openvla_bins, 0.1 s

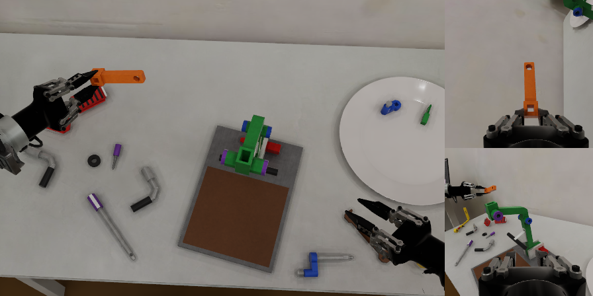R 231 104 912, -68 -43 60, 72 -54 43, 35. L -238 -129 995, 66 -58 47, 15 73 67, 24. Camera 1092, 0 -42 -91

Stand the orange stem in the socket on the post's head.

128 128 128 128 128 128 104 135 130 123 138 127 140 0
